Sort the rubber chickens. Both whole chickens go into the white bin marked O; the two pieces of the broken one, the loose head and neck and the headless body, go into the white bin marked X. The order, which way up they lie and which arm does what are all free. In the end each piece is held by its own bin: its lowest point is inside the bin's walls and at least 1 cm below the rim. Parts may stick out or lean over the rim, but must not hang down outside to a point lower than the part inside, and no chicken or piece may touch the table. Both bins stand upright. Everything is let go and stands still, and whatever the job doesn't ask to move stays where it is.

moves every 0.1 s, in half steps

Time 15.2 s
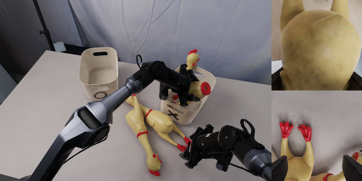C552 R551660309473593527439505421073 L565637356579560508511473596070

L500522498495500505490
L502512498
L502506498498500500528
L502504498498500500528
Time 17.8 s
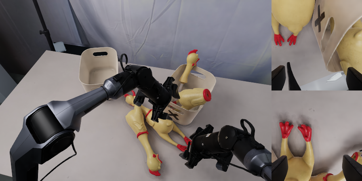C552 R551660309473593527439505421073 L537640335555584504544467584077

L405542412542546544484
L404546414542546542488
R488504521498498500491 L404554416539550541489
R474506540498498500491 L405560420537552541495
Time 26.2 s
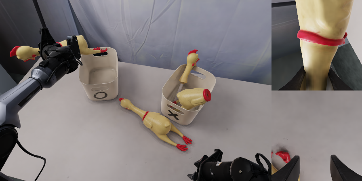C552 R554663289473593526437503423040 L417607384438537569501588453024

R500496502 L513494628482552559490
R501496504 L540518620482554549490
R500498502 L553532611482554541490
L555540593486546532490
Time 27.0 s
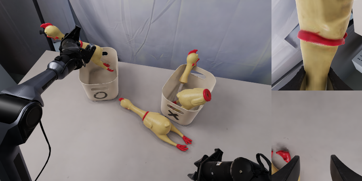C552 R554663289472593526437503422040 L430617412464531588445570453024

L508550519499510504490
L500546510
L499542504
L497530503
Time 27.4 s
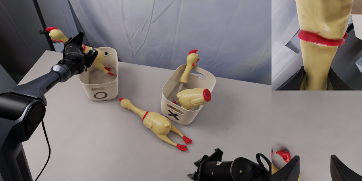C552 R554663289472593526437503422040 L431623414466530589443569455024

L497520503
L497512503500500498528
L497510503500500498528
L497512503500500498523
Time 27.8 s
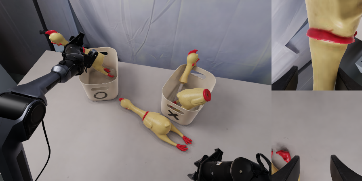C552 R554663289472593526437503422040 L431624414466530589443569455048

L497510503
L498512502
L498512500
L500510500
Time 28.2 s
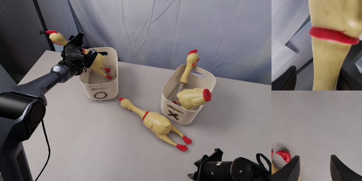C552 R554663289472593526437503422040 L430624414466529589443570456051

L502508500
L502506500
L502506500
hold
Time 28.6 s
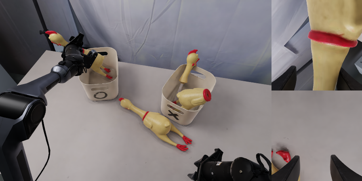C552 R554663289472593526437503422040 L430625414466530589443569455051

hold
hold
hold
L508492482500500500515
L519486465500500500515
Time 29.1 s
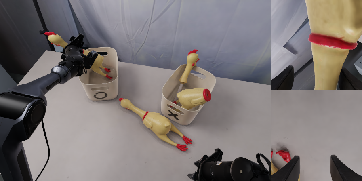C552 R554663289472593526437503422040 L430626413467531589443569455061

L532476428498498498508
L542462399497496497500
L555482384483496489500
L563510384468496482500
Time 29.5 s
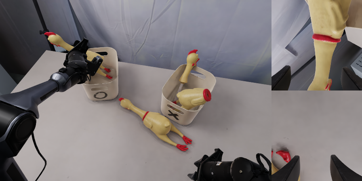C552 R554663289472593526437503422040 L439623398469537588445568452065

L580530389454500477500
L593538390447506474500
L611530388445514473500
L623516388447520471500
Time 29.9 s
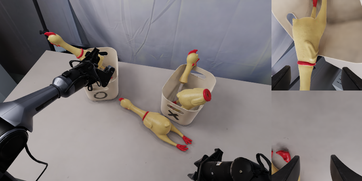C552 R554663289472593526437503422040 L455629381479563575452560436065

L632524392446528469500
L635538395442532469500
L633564406441536472500
L631584413439536472500
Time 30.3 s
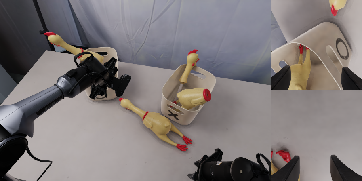C552 R554663289472593526437503422040 L476636366502584553450547427065

L624608422437534473500
L619618427437532473500
L612606433444528469500
L603590439451524470500
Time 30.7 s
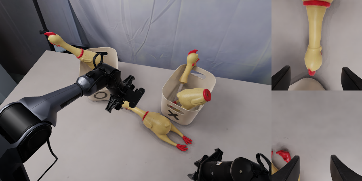C552 R554663289472593526437503422040 L494655355521595522444530423065

L569550459469516478500
L541518479485510487500
L518498490494506493500
L511492494
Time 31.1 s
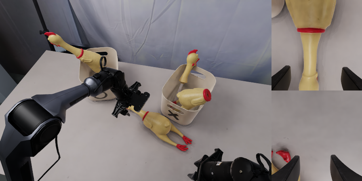C552 R554663289472593526437503422040 L500660352528595512442527423065

L507494494
L507496494
L505496495
L503498497
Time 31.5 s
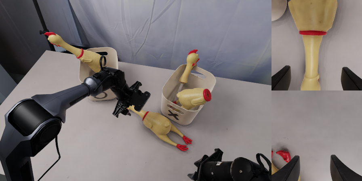C552 R554663289472593526437503422040 L501660352530595511442527423065

hold
hold
hold
hold
L515524505498498502500
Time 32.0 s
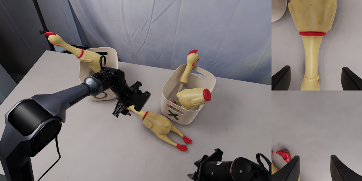C552 R554663289472593526437503422040 L501660352530595511442527423065

L531546510497498505500
L537570510
L535580511
L528576515
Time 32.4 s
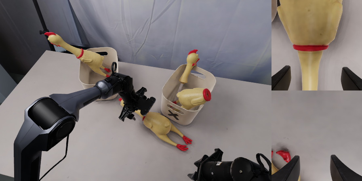C552 R554663289472593526437503422040 L506671352527596507441522423065

L522568518
L516540515
L510518510
L506502507
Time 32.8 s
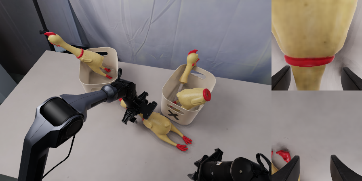C552 R554663289472593526437503422040 L508679353526596508441522422065

L506496507
L505496505504498499460
L503496505504498499460
L503498503502498500460
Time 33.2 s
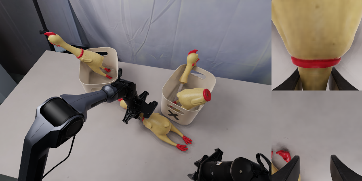C552 R554663289472593526437503422040 L509678354527596509442524422028

L500500500500500500468
L498500498500500500477
L498500498500500500479
L498500498500500500479
L498500498500500500479
L500486500
L500472500
L500444500
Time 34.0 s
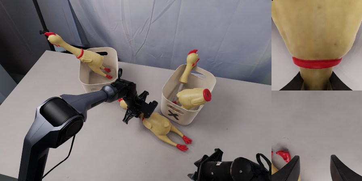C552 R554663289472593526437503422040 L509678354527596509442524422022

L503418503
L503400505
L501396504
L498428502
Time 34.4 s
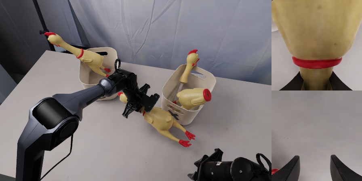C552 R554663289472593526437503422040 L509665354527596509441524423022

L498458500
L498480502
L501486504
L501484504
L501484504
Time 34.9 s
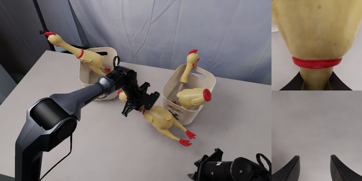C552 R554663289472593526437503422040 L509663353527596508441523422022

L501486504
L501488504
L500494502
hold
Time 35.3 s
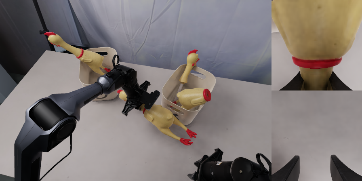C552 R554663289472593526437503422040 L509661354527596509441524423022

hold
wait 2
L490468482505500505490
L478434466510500510490
L452396457517494515490
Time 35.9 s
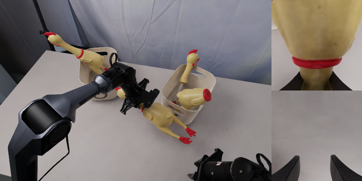C552 R554663289472593526437503422040 L507654352525596514442527423022

L437378452524492515490
L409378479527482513490
L393386507531476510490
L380398532530470508490
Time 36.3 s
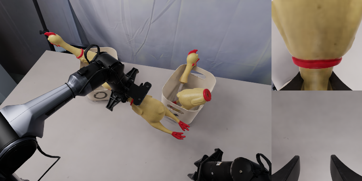C552 R554663289472593526437503422040 L494632349518593531447536423022

L371406546532466507490
L364414552533464509490
L361416550533464509490
L359420549531464512490
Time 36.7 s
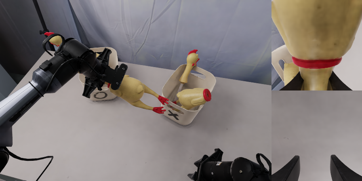C552 R554663289472593526437503422040 L472616357507586550461549422022

L357422547532462514490
L354422546532460516490
L352420544532460518490
L350420544531460522490
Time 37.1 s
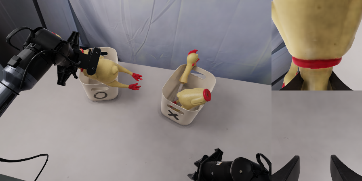C552 R554663289472593526437503422040 L448603363487576564473559424022

L350420544532458526490
L371454568524464538490
L393488592516470548490
L455542604500486549490
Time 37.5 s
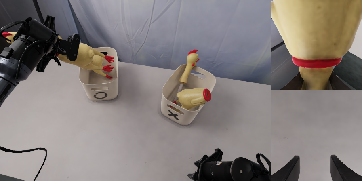C552 R554663289472593526437503422040 L427596373460563567476563426022

L504582605489500545490
L538594590485510536490
L551590577486514530490
L548578561489514523490
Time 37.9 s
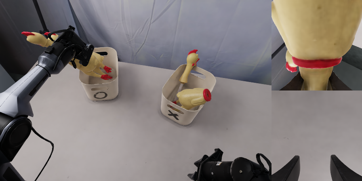C552 R554663289472593526437503422040 L431611386450560562463550422022

L541570550490514521490
L533562540491512516490
L529560533491510514490
L522556524490508510490
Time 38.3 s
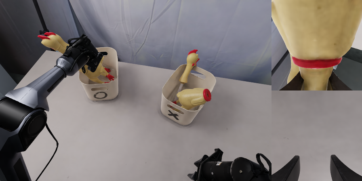C552 R554663289472593526437503422040 L435622391448561560456541420022

L514552516489506506490
L508544510489504504490
L508538509491504504490
L508530507493504504490
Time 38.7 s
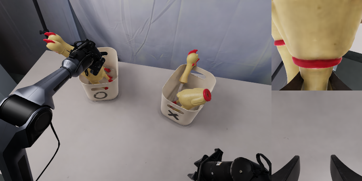C552 R554663289472593526437503422040 L436627392447562558454537419022

L506520507495504503490
L505514505497504503528
L505510505497504503528
L505510505498504502522
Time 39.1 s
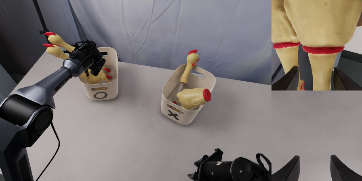C552 R554663289472593526437503422040 L436628392447563557454536419046

L505510505
L505512503
L503510503
L500510502
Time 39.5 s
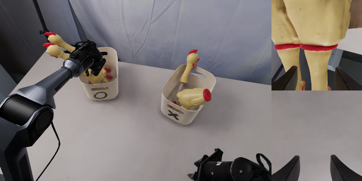C552 R554663289472593526437503422040 L437628392448563558453536419048

L500508500
hold
hold
hold
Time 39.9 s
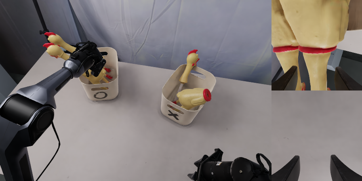C552 R554663289472593526437503422040 L437629392448563558453535419048

hold
L509490492504500499500
L517480484508500498500
L532458467518498496500
L541436454527498494500
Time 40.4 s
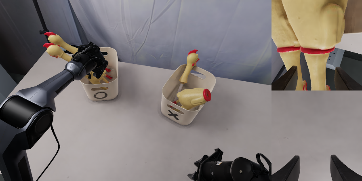C552 R554663289472593526437503422040 L440627390449560561452538421048

L546408445543498491500
L543390444552496487500
L533388452554496486500
L522396460550496485500
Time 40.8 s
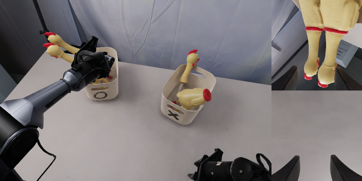C552 R554663289472593526437503422040 L449612382453545575453560435048

L507432474532496489500
L497462484517496494500
L492484491507496496500
L491490494503494497500
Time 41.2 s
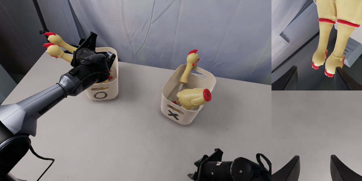C552 R554663289472593526437503422040 L450606380454539580455567441048

L491490494503496497500
L491490494503496497500
L493490495
L495494497
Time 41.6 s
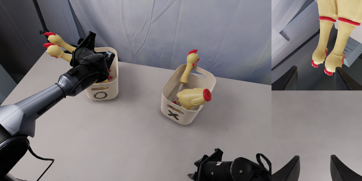C552 R554663289472593526437503422040 L449605380453539580456568441048

L496498499
hold
hold
hold
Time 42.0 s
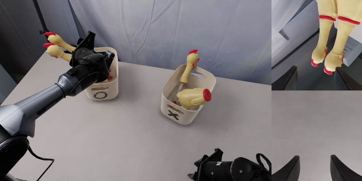C552 R554663289472593526437503422040 L449605380453539579456568441048

hold
hold
hold
hold
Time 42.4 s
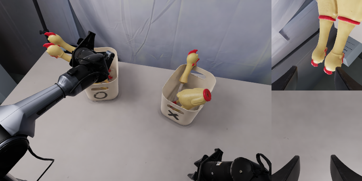C552 R554663289472593526437503422040 L449605380453539579456568441048

hold
hold
hold
hold
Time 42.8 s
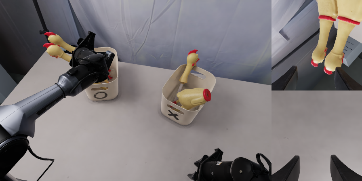C552 R554663289472593526437503422040 L449605380453539579456568441048

done
